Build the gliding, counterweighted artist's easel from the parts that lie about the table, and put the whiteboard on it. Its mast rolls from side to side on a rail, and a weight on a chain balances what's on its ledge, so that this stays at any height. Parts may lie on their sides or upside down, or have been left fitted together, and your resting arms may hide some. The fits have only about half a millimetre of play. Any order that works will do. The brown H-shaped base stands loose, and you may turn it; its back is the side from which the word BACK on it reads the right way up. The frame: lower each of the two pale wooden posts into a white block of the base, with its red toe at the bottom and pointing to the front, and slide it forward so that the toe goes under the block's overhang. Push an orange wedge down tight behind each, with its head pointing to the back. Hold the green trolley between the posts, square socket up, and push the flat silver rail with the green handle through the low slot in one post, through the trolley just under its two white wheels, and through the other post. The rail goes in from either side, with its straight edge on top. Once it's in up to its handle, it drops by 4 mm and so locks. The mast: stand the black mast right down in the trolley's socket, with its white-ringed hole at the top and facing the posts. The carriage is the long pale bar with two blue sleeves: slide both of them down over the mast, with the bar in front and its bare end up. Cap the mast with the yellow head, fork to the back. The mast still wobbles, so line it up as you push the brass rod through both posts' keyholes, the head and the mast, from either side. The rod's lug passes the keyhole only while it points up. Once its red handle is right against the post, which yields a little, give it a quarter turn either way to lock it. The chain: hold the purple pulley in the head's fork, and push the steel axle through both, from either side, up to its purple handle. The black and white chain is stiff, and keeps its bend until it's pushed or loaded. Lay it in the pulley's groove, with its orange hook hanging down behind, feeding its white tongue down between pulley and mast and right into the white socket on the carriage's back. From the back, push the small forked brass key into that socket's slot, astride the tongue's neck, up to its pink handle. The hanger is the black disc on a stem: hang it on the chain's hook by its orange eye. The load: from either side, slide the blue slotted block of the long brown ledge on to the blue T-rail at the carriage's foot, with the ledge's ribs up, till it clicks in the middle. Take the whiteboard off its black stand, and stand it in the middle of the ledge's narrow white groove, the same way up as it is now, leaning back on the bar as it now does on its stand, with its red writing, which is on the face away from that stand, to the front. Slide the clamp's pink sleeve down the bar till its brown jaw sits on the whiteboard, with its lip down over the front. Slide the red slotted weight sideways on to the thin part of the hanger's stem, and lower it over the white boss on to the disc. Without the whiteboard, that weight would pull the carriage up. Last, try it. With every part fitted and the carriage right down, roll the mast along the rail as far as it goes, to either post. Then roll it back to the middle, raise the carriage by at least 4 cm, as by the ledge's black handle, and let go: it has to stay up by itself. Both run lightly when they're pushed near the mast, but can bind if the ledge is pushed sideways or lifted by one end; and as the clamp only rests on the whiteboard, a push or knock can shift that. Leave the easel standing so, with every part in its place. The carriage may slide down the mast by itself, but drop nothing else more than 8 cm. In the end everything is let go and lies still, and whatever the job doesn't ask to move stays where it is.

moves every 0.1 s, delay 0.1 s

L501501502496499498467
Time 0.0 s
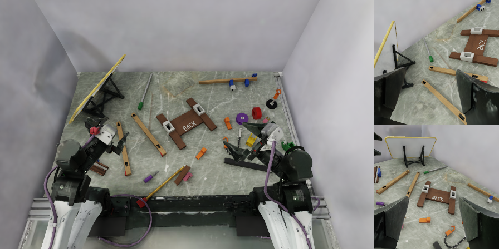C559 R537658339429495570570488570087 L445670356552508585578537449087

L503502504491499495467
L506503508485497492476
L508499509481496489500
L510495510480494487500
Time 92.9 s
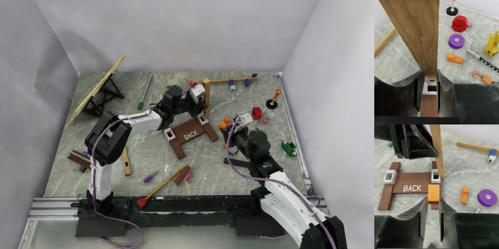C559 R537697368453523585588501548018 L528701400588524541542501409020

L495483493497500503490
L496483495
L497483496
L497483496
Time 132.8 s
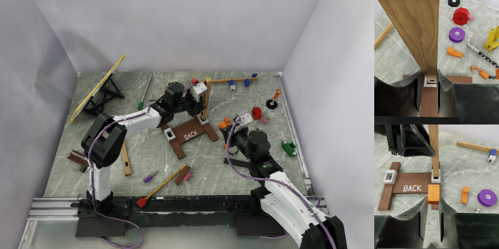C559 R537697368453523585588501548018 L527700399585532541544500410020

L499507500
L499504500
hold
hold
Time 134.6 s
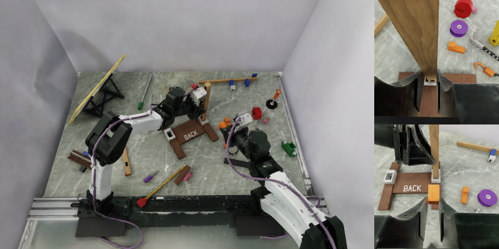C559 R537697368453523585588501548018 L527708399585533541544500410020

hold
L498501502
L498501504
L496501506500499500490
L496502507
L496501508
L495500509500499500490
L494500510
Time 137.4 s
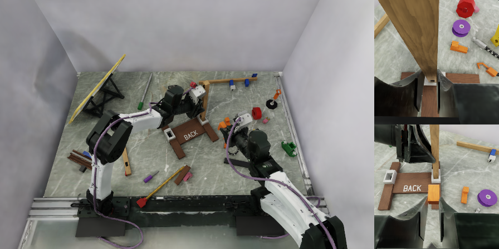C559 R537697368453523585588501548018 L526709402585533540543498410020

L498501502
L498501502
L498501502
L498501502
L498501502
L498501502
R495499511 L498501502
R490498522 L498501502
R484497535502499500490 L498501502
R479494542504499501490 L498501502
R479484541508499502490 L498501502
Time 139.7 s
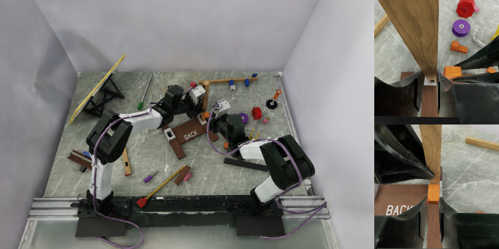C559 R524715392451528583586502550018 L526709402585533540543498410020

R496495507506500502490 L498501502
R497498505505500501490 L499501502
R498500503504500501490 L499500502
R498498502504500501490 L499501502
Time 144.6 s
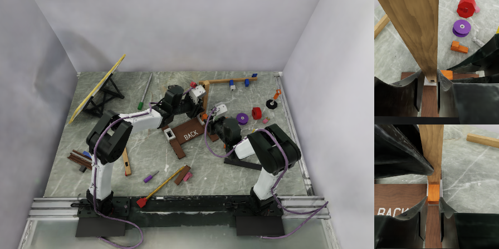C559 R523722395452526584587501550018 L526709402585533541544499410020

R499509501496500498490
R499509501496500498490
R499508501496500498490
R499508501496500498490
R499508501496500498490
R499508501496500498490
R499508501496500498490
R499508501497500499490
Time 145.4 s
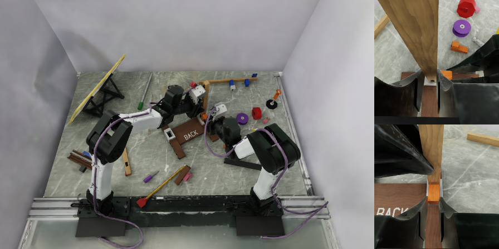C559 R523723395452527583587500550018 L526709402585533541544499410020

R499506500
R499504500
R499502499
hold
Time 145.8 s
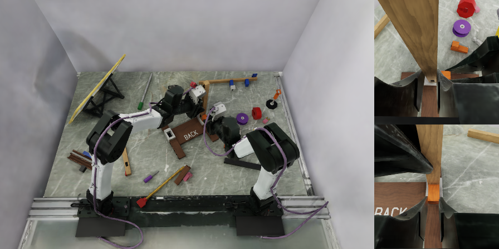C559 R523724395453529583587500549018 L526709402585533541544499410020

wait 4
L499500501
L500500500
L500500500500500500514
L500500500500500500512
R502509495496500499490 L500500500500500500511
R504517491493500497490 L503499495498503498500
R505526487490500496490 L504499494498503498500
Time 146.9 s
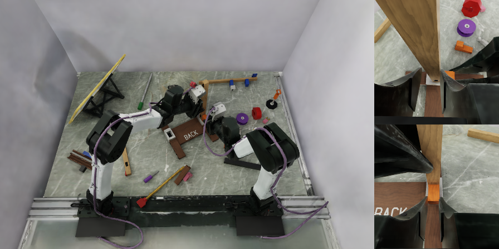C559 R523724395453529583587500549018 L525709403583534544546501411032

R507534483487500494490 L504499494498503498500
R507534483487500494490 L504499494498503498500
R509540480484500493490 L504499495498503498500
R510545477482500493490 L504499494498503498500
R511549475481500492490 L504499494498503498500
R511548475481500492490 L504499495498503498500
R511551474480500492490 L504499495498503498500
R512554473479500491490 L504499495498503498500
R513556471478500491490 L504499494498503498500
R513559470477500490490 L504499494498503498500
R514561469476500490490 L504499495498503498500
R515564467475500489490 L504499495498503498500
R514564467475500489490 L504499495498503498500
R514563467475500489490 L503499495498503498500
R515563467475500489490 L503499495498503498500
R515563467475500490490 L503499495498502498500
R515563467475500490490 L503499495498502498500
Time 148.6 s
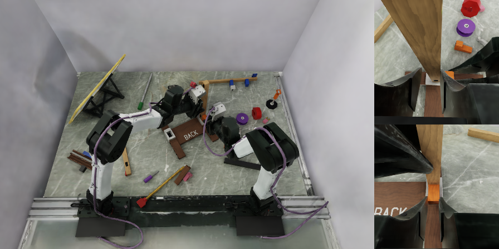C559 R523725395453529583587500549018 L525709403584534543545501411032

R515562467475500490490 L503499495498502498500
R515562467475500490490 L503499496498502498500
R515562467475500490490 L503499496498502498500
R515562467475500490490 L503499496498502498500
R515562467475500490490 L503499496498502499500
R515562467475500490490 L503499496498502499500
R515561467476500490490 L503499496
R515561467476500490490 L502499496
R515561467476501490490 L502498496
R515561467476500490490 L502498497
R515560467476500490490 L502498497
R515560467476500490490 L502498497
R515560467476500490490 L502498497
R515560467476500490490 L502498497
R515560467476500490490 L502498497
R515560467476500490490 L502498497
R515560467476500490490 L502498497
R515559467476500490490 L501498498
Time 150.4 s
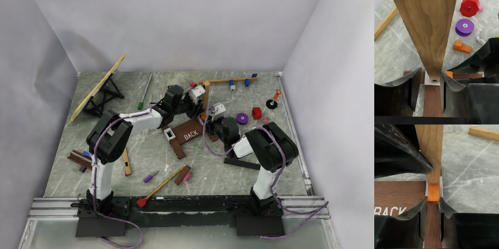C559 R523725395453530583587500549018 L525709403584534542545500411032

R515560467476500490490 L501498498
R515560467476500490490 L501498498
R515559467476500490490 L501498498
R515559467476500490490 L501498498
R515559467476500490490 L501498499
R515559467476500490490 L501498499
R515559467476500490490 L502498499
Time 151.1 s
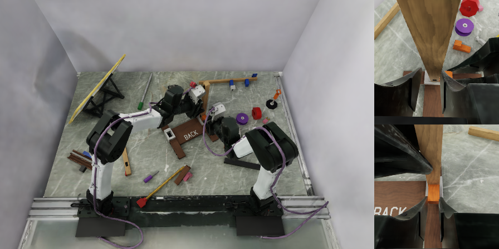C559 R523725395453530583587500549018 L525709403584534542545499411032

R515560467476500490490 L502498499
R515560467476500490490 L502498499
R515559467476500490490 L502498499
R513553471479500491490 L502498499
R511546475481500492490 L501498499
R509538479485500494490 L501498499
R507529484488500495490 L502498499
R505521489492500496490 L502498499
R503513493495500498490 L501498499
R502509496497500498490 L501498499
R501503499499500499490 L502498499
R501504499499500499514 L502498499
R501504499499500499512 L501498499
R501504499499500499511 L501498499
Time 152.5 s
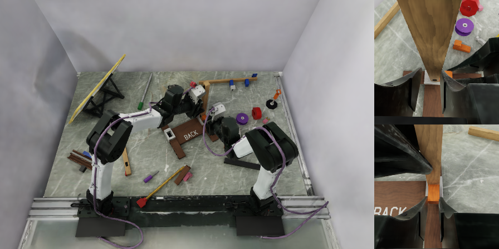C559 R523727395453531582587501549029 L525709403584535542545499411032

L501498499
R500495501 L501498499
R500494501 L501498499
R500494501 L501498499
R500494501 L501498499
R500494501 L501498499
R500494501 L501498499
R500494501 L501498499
R500494501 L501498499
R500494501 L501498499
R500494501
R500495501
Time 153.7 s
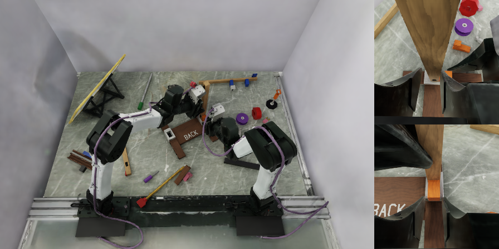C559 R523728395453533582587500549029 L525709402584534542545499411032

R500495501
R500495501
R500496501
R500496501
R500495501
R500496500
R500496500
R500496500
R500496500
R500496500
R500496500
R500496500
R500496500
R500496501
R500497501
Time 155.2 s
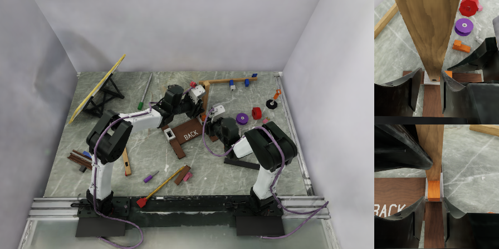C559 R523727395453532582587500549029 L525709402584534542545499411032

hold
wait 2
R506496489 L489495494
R512492477 L479491488
R519492472496501498500 L465493485497498501500
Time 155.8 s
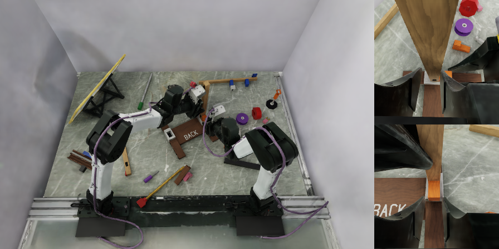C559 R524726392453532582587500549029 L524709401584535541545499411032

R522493475492502497500 L456496488494496502500
R518501483489502495500 L462503492493495503500
R521515489480504492500 L462520495486493507500
R522527493473505489500 L461535495480491510500
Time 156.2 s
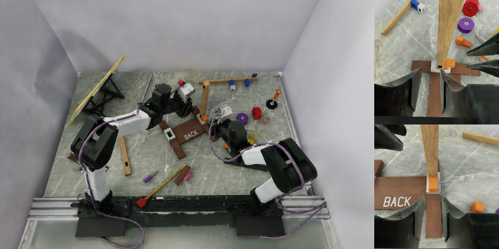C559 R528718387455531584588499548029 L512702401582533546549498413032

R518526496475504490500 L469538494480492509500
R518515499475504490500 L465538493478490510508
R520510496473505489500 L461536494477488510508
R522506500470506488500 L454537493475485512506
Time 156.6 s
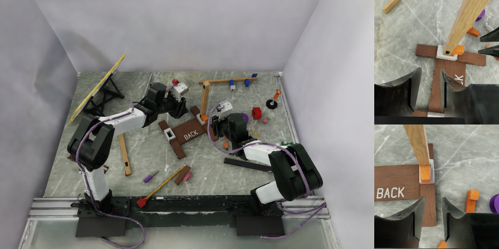C559 R532721388461551577590501545029 L504710401577546545556488418039

R522502502469506488500 L450535494474483512500
R522506502466506487500 L450531492474482512500
R522516500463506486500 L452526491475482511500
R523522497460506486500 L452524488475482511500
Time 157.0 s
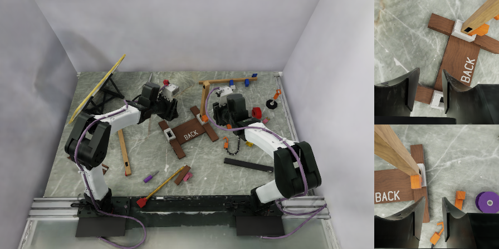C559 R535713396470567568592501540029 L490719402565562545569477431039

R523522495460505486500 L451523485475482512500
R524520494461505487500 L451522481474482512500
R523518494462505488500 L451520478474482512500
R523521491461505488500 L452519475473482512500
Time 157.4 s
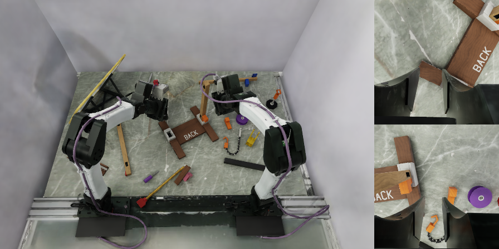C559 R538715403481586548594501535029 L477725401553574541581471449039

R523522489461505488500 L452518472473482512500
R524525484461504488500 L452516469473482512500
R525526480460504489500 L452516466472483512500
R526527475461504489500 L453515462471483513500
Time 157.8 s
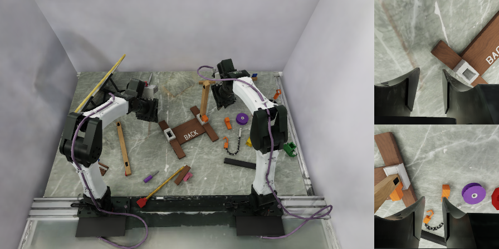C559 R541719408491597524595501532029 L464728396541585533590469468039

R526527472462504490500 L454512461471483513500
R525525467465503491500 L455511457470483513500
R522521465468503492500 L455511454469483513500
R518513467475502494500 L456509450468483513500
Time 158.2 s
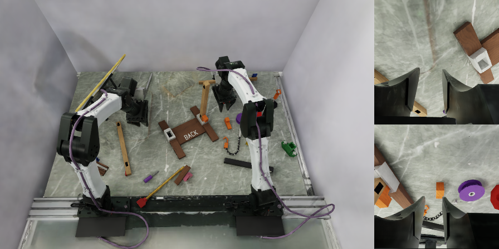C559 R546727408498600501596501529029 L451728390531593522595471489039

R514506471481502495500 L458507448467483513500
R511502474485501497500 L460505446467483513500
R510501480488501497500 L463504446467484512500
R509503482490501498500 L471505453472488510500
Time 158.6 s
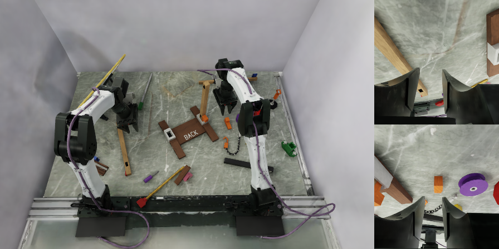C559 R547727405500600494596501529029 L440728381522597507597478509039

R509505484490501498500 L476504456473490509500
R509506484490501498500 L480503459475492509500
R509505483490502498500 L481502461476492508500
R509505483490502498500 L482502463478493508500
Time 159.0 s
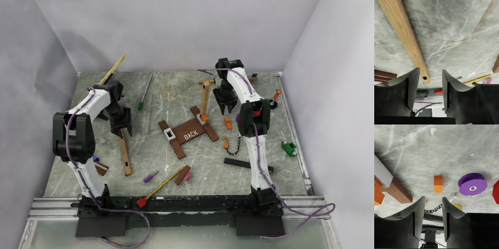C559 R547727405500600494596501529029 L435728375518598496597483520039

R509505483490502498500 L485502468481495506500
R509505483490502498500 L488505471482496506500
R509505483490502498500 L491508472483497505500
R509505482489502498500 L491510472483497505500
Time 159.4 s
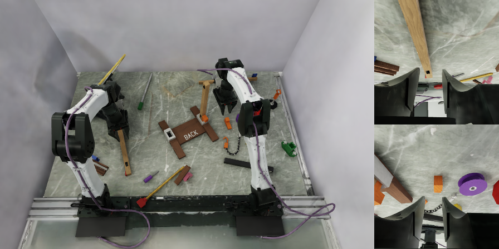C559 R547727405500600494596501529029 L433728372516598492596486525039

R509505482489502498500 L491512470483497505500
R509505483490502498500 L490513468483497505500
R509505484490502498500 L491513468482497505500
R509506484490502498500 L492512471484498505500
